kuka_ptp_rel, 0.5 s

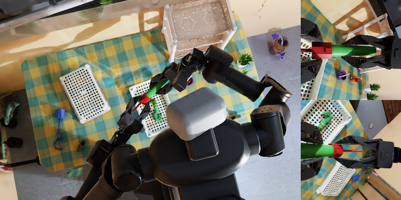R joints -21 -30 45 -108 19 -5 73, 295 61 208, -18 69 -70, 70 59 40, 30. L joints 47 48 -11 -129 -3 1 -3, 265 115 180, 66 -62 -44, -75 -57 -32, 39. Camera 19 146 1798, 15 -4 -99, -24 -97 0

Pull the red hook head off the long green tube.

R: PTP_REL {A1 -0.51, A2 -2.05, A3 -1.85, A4 -0.46, A5 -2.49, A6 -1.08, A7 1.12}
R: GRIP(0.0)
L: PTP_REL {A1 2.33, A2 0.97, A3 1.89, A4 3.33, A5 0.87, A6 -5.29, A7 0.50}
L: GRIP(0.0)
